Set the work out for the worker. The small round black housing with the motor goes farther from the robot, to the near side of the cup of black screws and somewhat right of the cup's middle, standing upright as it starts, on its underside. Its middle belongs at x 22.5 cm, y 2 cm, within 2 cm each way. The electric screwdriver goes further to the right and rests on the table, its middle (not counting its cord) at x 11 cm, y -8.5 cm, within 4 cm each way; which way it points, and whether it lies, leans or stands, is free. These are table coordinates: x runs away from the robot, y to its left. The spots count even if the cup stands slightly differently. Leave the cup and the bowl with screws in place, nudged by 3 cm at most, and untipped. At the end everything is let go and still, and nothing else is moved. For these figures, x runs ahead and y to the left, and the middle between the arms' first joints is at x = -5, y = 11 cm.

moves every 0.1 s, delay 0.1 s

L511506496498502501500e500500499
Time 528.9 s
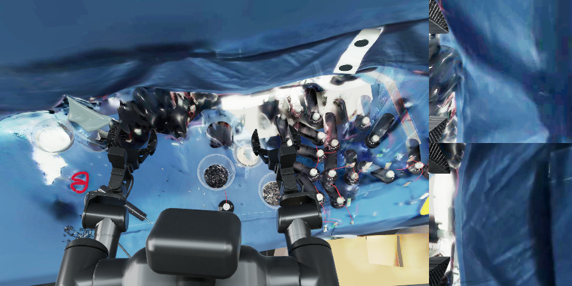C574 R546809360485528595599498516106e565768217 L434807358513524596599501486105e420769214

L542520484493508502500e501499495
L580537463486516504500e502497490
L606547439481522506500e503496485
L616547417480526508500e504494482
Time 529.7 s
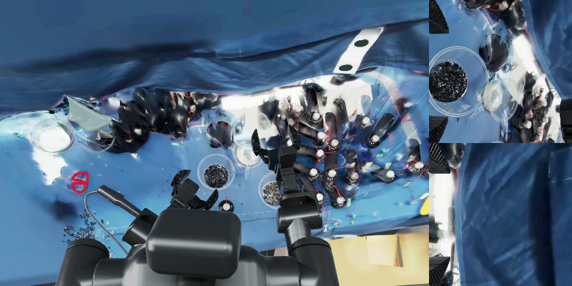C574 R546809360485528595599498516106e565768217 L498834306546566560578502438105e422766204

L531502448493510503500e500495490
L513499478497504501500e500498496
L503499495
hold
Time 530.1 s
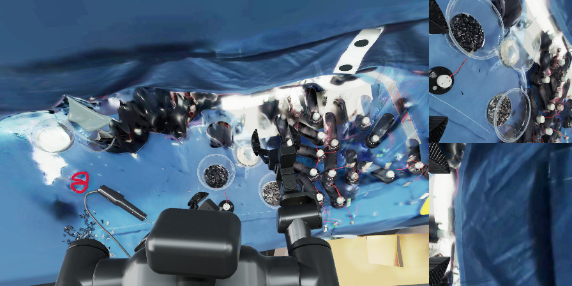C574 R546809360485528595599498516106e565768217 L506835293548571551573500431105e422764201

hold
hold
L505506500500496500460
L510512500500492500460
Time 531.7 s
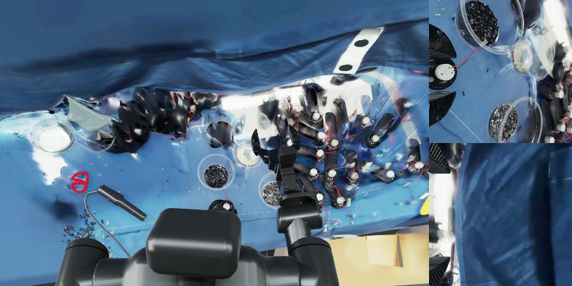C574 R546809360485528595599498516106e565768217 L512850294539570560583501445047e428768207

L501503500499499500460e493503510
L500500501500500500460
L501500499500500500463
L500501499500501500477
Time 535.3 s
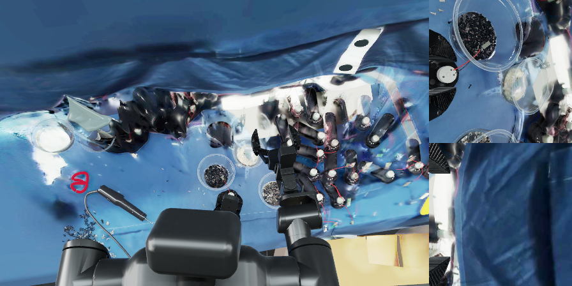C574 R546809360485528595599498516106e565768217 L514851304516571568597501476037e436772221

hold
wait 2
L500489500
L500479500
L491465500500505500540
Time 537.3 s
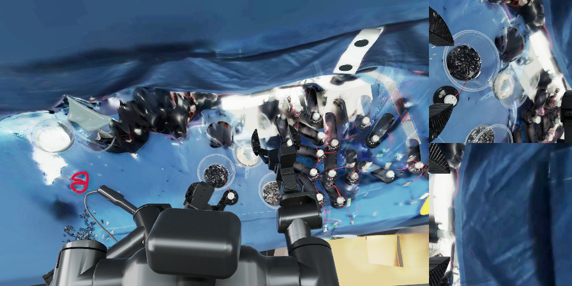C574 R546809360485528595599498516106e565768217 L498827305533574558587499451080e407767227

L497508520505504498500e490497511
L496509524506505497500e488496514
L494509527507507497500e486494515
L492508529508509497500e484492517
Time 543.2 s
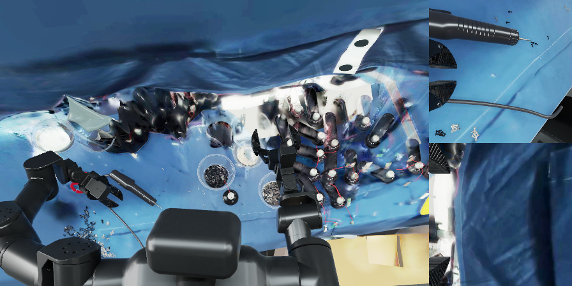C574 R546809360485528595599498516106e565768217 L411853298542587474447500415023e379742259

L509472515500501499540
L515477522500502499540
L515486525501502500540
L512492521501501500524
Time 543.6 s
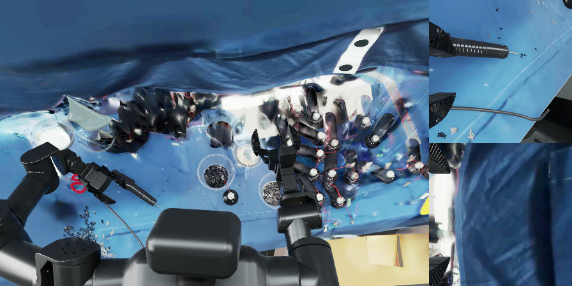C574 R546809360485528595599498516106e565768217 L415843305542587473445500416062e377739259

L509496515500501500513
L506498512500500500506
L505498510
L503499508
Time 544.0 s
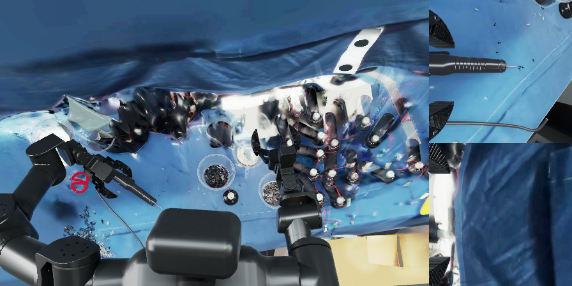C574 R546809360485528595599498516106e565768217 L418842309542587472444500417074e379740262

L503499508
L504498507
L504498507
L503499506500501500500
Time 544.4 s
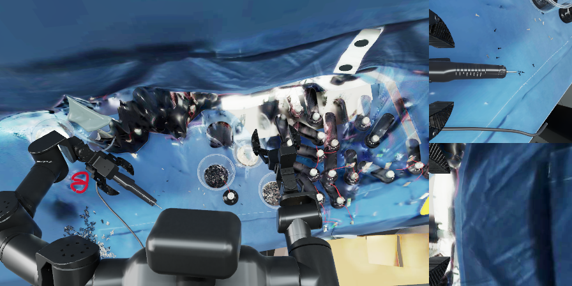C574 R546809360485528595599498516106e565768217 L419842312542587472444500417075e380740264

L502499504
hold
hold
hold
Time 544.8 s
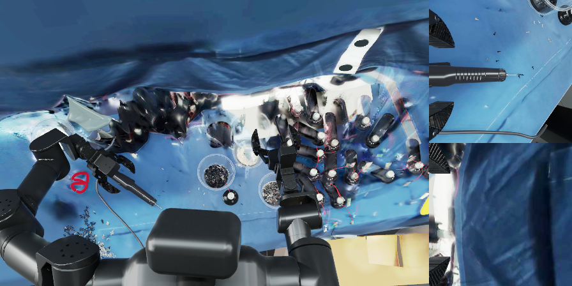C574 R546809360485528595599498516106e565768217 L420841313542587472444501417075e381741265

L499508499500500500489
L499515498500500500489
L499521497500500500491
L499521498
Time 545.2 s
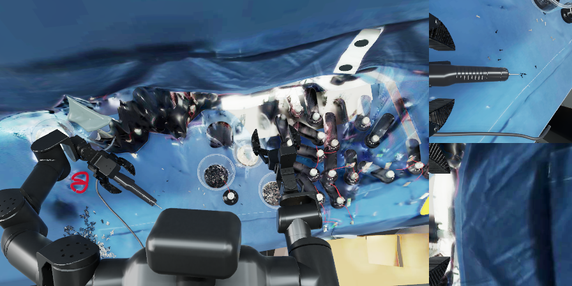C574 R546809360485528595599498516106e565768217 L420845313542587472444501417066e383742266

L499519498
L499515499
L498512499
L499507500
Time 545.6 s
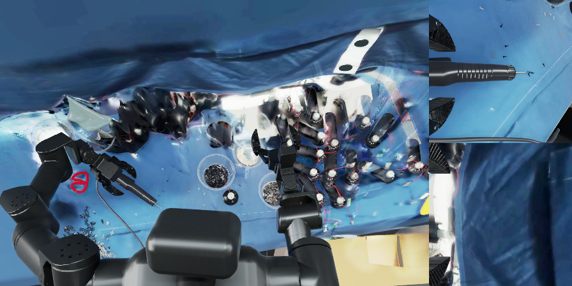C574 R546809360485528595599498516106e565768217 L420852312542587472444501417065e389746270

L499506500
L500506500
L500508499
L499508499
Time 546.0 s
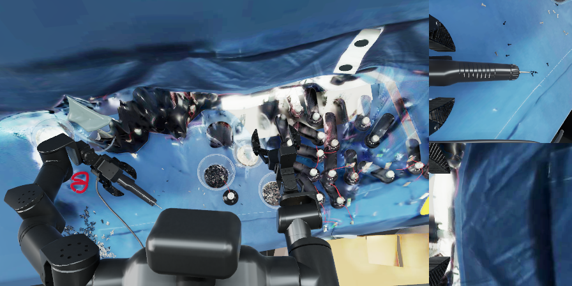C574 R546809360485528595599498516106e565768217 L420855312542587472444501417065e392747272

L499507499
L499504500500500500460
L500501500500500500460
L500500500500500500460
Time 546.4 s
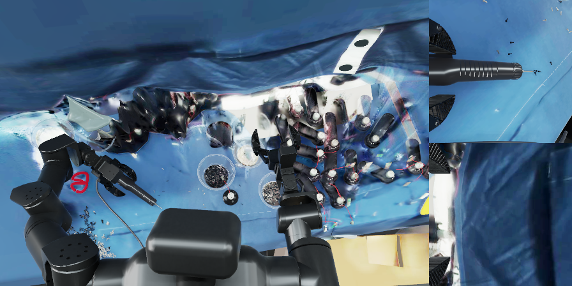C574 R546809360485528595599498516106e565768217 L420857312542587473444501417038e395748274

L499501499499500501462
L499501499499500500463
L499500499500500500463
L499501499500500501463e497500498
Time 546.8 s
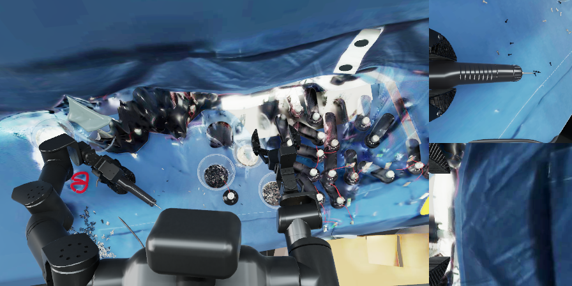C574 R546809360485528595599498516106e565768217 L420857312542586472444501417038e395748274

hold
hold
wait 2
L501489499500499500490
L503478498
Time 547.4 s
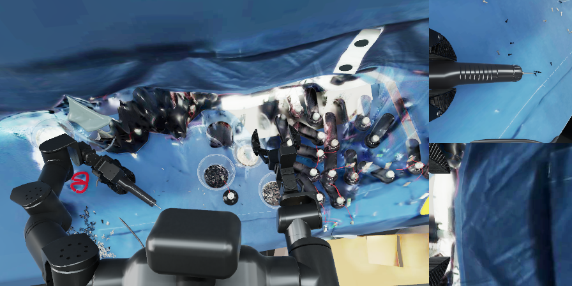C574 R546809360485528595599498516106e565768217 L419857311541587472444500417038e393748272

L514465496501493499490
L520472496501493498490
L526464489500491498490
L526466489500489498490
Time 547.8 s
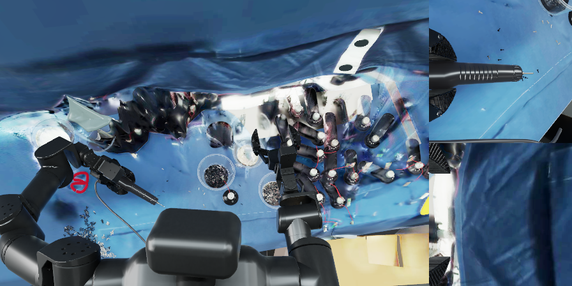C574 R546809360485528595599498516106e565768217 L424845309543587477455498411038e379741260

L524467491501491498490
L515483494501496499490
L508492499
L503497501
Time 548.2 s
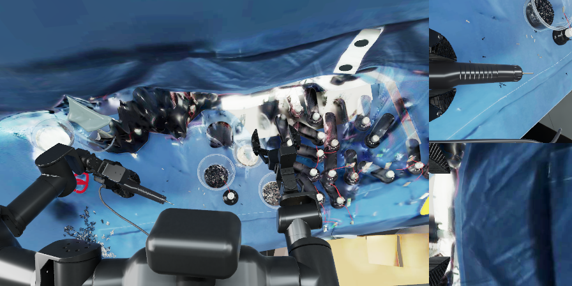C574 R546809360485528595599498516106e565768217 L429838306546587481462499408038e372735253

L502497502
L503497502
L503498502
L501498501
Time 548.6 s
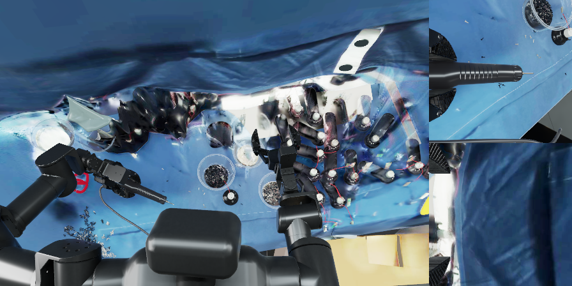C574 R546809360485528595599498516106e565768217 L429837306546587481462500408038e372735253

hold
hold
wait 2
L507500498500499500490
L513501495500498500490
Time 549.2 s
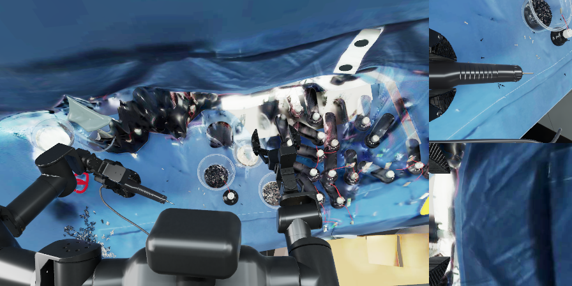C574 R546809360485528595599498516106e565768217 L430837307546587482463500407037e372735253

L524502488499497499490
L531502484499496499490
L529501484499497499490
L530501484500497500490
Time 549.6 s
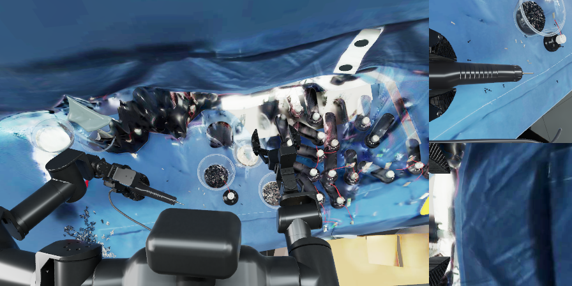C574 R546809360485528595599498516106e565768217 L440837303548586484468501405037e372736251

L532503484500495500490
L538502481499496499490
L525501486
L525501487500498500490
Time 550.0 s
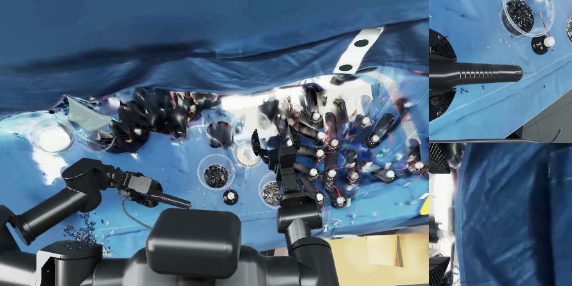C574 R546809360485528595599498516106e565768217 L452838298549586487473500404037e374739250

L528502486500496500490
L539501480499496499490
L525501486
L525501487499498499490
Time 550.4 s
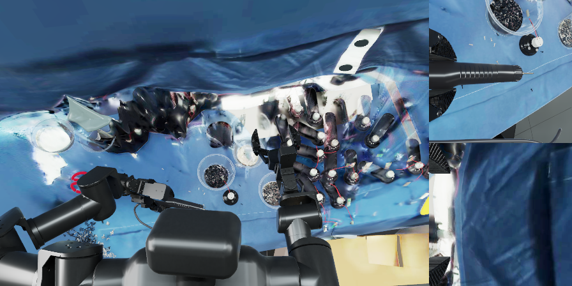C574 R546809360485528595599498516106e565768217 L463838293549587490479501402037e376743249

L528502487500496500490
L539501481500496499490
L526500486
L525501488499497499490
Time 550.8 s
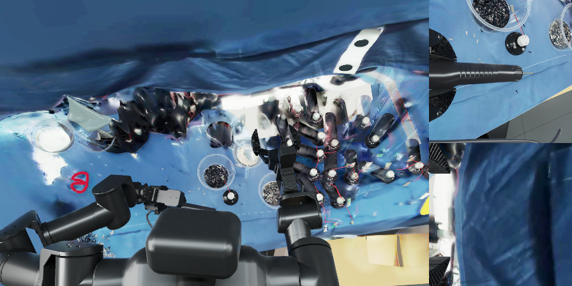C574 R546809360485528595599498516106e565768217 L474839289550586493484501401037e381749248

L529503489500495500490
L540502483499496499490
L526501487
L525502492500497499490
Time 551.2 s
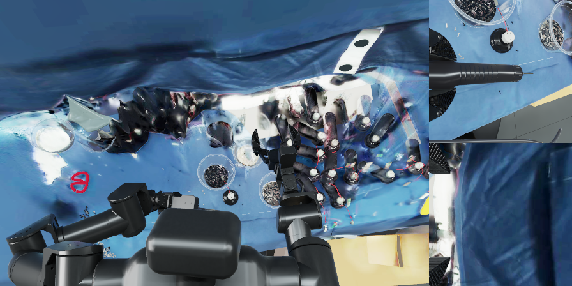C574 R546809360485528595599498516106e565768217 L485840285550586495490500401037e388755247

L530505493500494500490
L541505488499495499490
L526504491
L524504493500497500490
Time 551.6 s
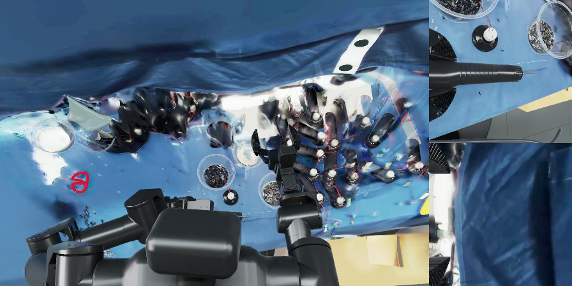C574 R546809360485528595599498516106e565768217 L496841283551586498496500400037e397762246

L528507494500494501490
L540505489499494499490
L526504491499497499490
L524504493500497500490
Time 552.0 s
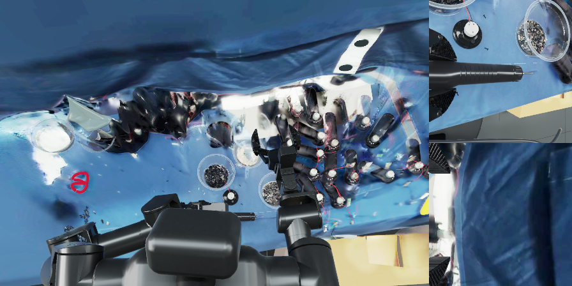C574 R546809360485528595599498516106e565768217 L506843282550586502504500400037e406767245

L529507494500495501490
L541505489499495499490
L526504491499497499490
L523508493500497500490
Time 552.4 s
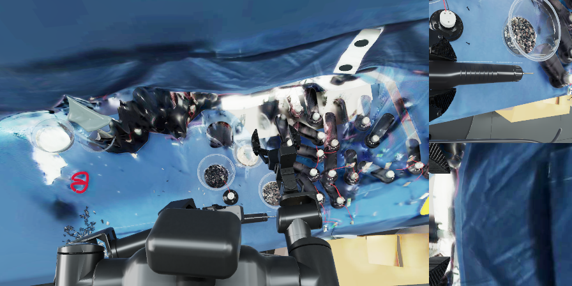C574 R546809360485528595599498516106e565768217 L518845280550586505510500400037e417771243

L526512495500496501490
L532510491499496500490
L520507493
L513510495
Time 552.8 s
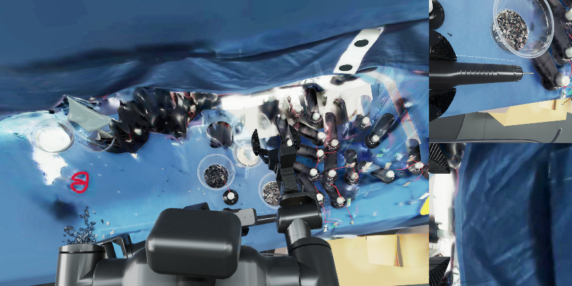C574 R546809360485528595599498516106e565768217 L528848278550586508515500401037e427773240

L511512497
L513511496500499499490
L511509495
L509508495e506500505
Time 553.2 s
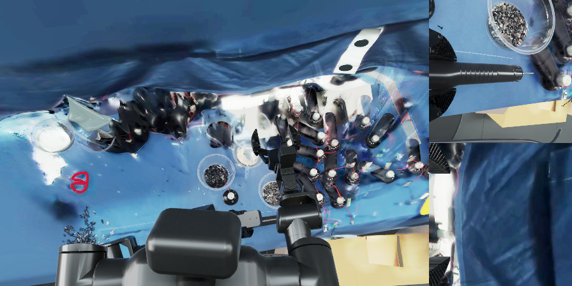C574 R546809360485528595599498516106e565768217 L532853278550586509517500401037e431773240

L508506497e505500508
L507504500
L507504499
L506505497
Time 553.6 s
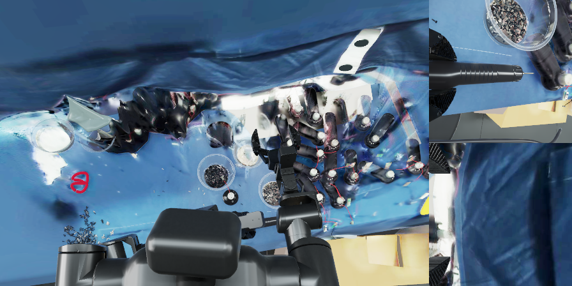C574 R546809360485528595599498516106e565768217 L533855277550586509517500401037e433773241

L506505498
L505503498
L504500498
L502499498
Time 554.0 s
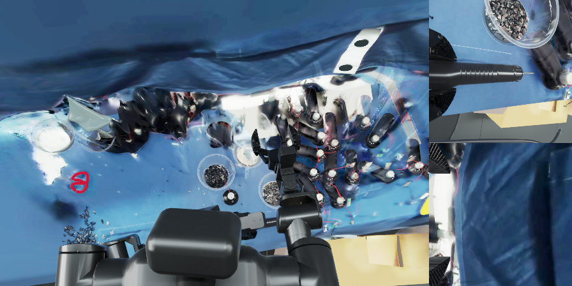C574 R546809360485528595599498516106e565768217 L535857277550586509517500401037e434773241

L502499498
L503499498
L503499498
L502499499
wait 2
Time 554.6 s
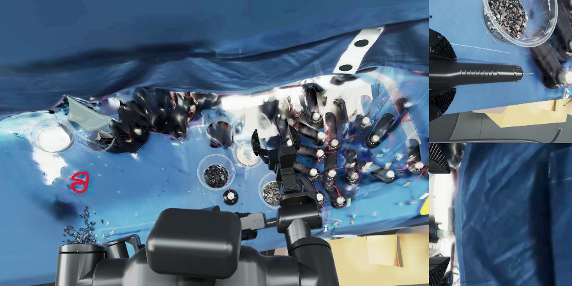C574 R546809360485528595599498516106e565768217 L535857277550586509517500401037e434773241

hold
L501500500500500500517
L500500500500500500517
L500500500500500500516
L497502499500500501507
L497502499
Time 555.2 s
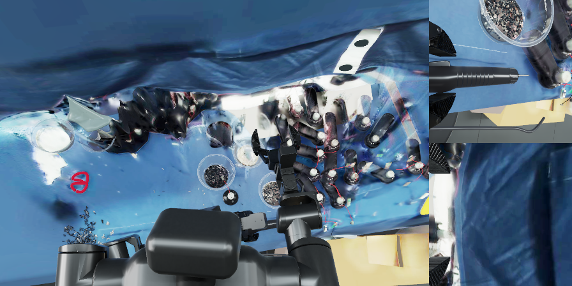C574 R546809360485528595599498516106e565768217 L536856277550586509517500401053e435773241

L498502500
L498501500
hold
L495488500
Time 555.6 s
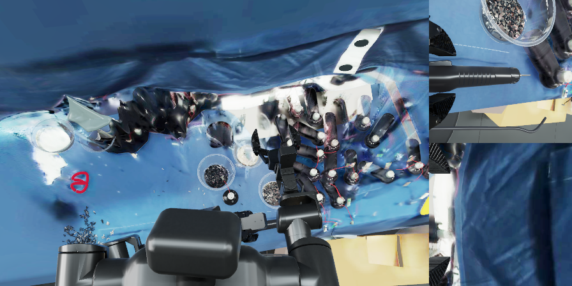C574 R546809360485528595599498516106e565768217 L535857277550586509516500401053e434773241

L493474500
L489459504
L484451508
L485456512
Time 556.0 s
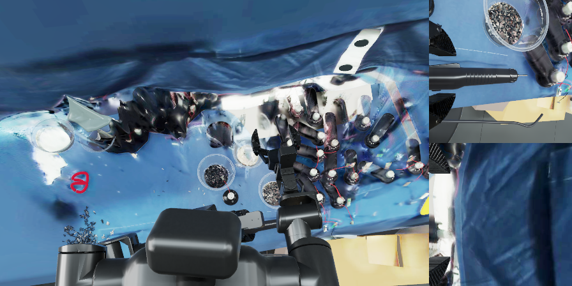C574 R546809360485528595599498516106e565768217 L531846277549587508517500401053e430773242

L488464511
L493481507
L498493504
hold
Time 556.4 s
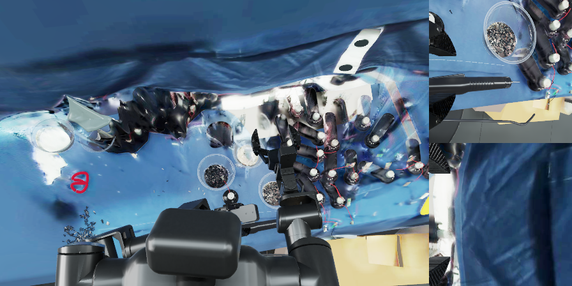C574 R546809360485528595599498516106e565768217 L526834280550586509517501401053e425772245

hold
hold
hold
hold
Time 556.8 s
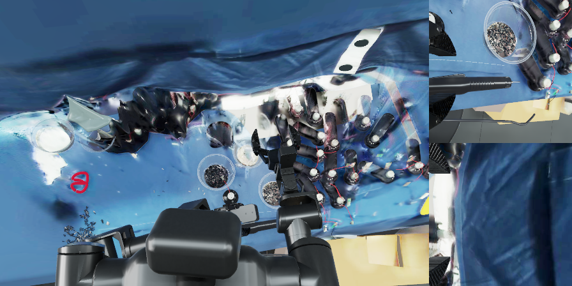C574 R546809360485528595599498516106e565768217 L526834280550586509516501401053e425772245

hold
hold
hold
hold
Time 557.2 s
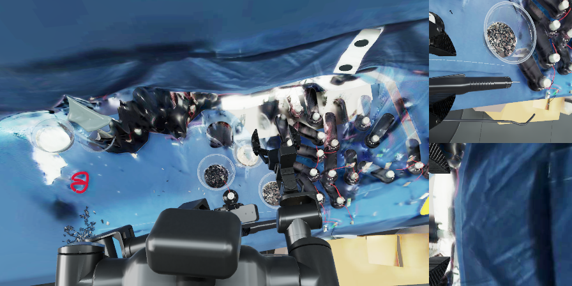C574 R546809360485528595599498516106e565768217 L526834280550586509516501401053e425772245

hold
hold
hold
hold
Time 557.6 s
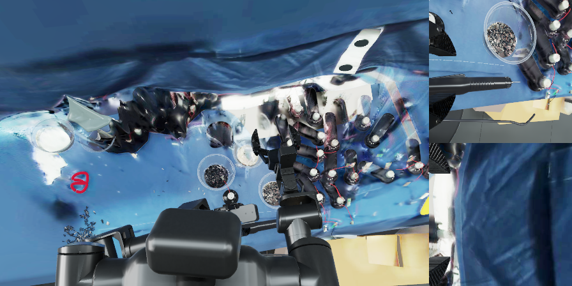C574 R546809360485528595599498516106e565768217 L526834280550586509517501401053e425772245

done
